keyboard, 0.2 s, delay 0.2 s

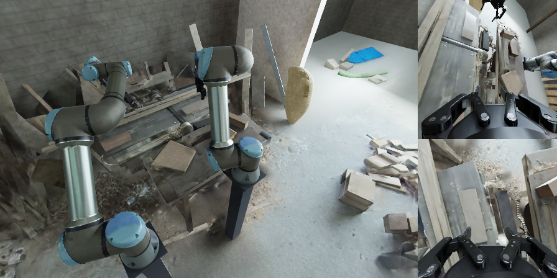R -62 811 1260, -3 99 10, 38 11 -92, 87. L -450 715 1002, 57 81 -12, 55 -48 -68, 56. Camera 972, 0 71 71, 100 0 0

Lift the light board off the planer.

R> a13 f26 w10 i1 q3 j1 L> d2 w1
